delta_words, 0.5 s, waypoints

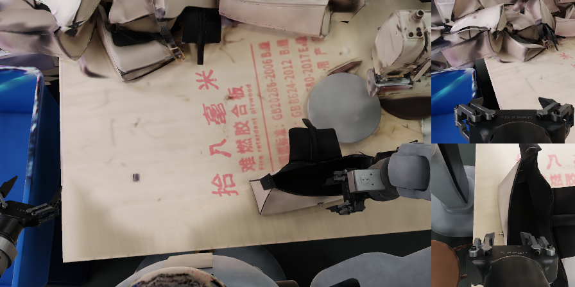R 255 1159 151, -35 94 -2, -9 -1 100, 50. L -386 1102 179, 18 60 78, 98 -1 -21, 102. Camera 1264, 0 97 23, 100 0 0

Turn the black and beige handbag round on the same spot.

R right 2 down 2 near 3 tipright 3 open 1
